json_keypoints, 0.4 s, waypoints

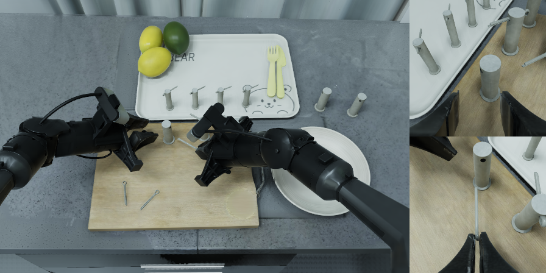R 348 28 68, 35 59 -73, 85 -52 -1, 3. L 389 140 74, 47 -67 -58, -84 -55 -5, 31. Camera 5 11 705, 51 2 -86, 3 -100 -1
{"right": {"points": [306.6, -42.1, 156.0, 338.4, 34.2, 68.3, 358.0, 22.3, 68.0]}, "left": {"points": [333.2, 220.2, 143.4, 367.8, 126.2, 72.6, 410.7, 154.2, 75.0]}}

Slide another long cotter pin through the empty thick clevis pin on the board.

{"right": {"points": [310.1, -40.8, 161.5, 347.2, 35.9, 76.4, 364.0, 25.2, 76.4]}, "left": {"points": [331.4, 218.0, 141.0, 362.3, 121.1, 72.2, 406.6, 148.9, 72.8]}}
